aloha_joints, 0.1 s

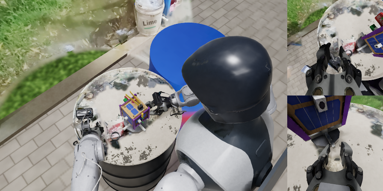R joints -29 -33 -9 -108 -33 6 -9, 393 -49 37, 53 78 -34, 83 -56 -1, 33. L joints -12 -16 23 -115 6 6 -20, 476 223 153, 62 -44 -65, -58 -82 -1, 25. Camera -13 398 1192, 36 -37 -86, -72 -70 0
[-0.201, -0.282, 0.395, -2.010, 0.097, 0.103, -0.356, 0.21, -0.514, -0.568, -0.150, -1.883, -0.578, 0.098, -0.157, 0.28]

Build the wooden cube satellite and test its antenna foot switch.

[-0.201, -0.282, 0.395, -2.010, 0.097, 0.103, -0.356, 0.22, -0.513, -0.566, -0.147, -1.880, -0.574, 0.099, -0.159, 0.28]
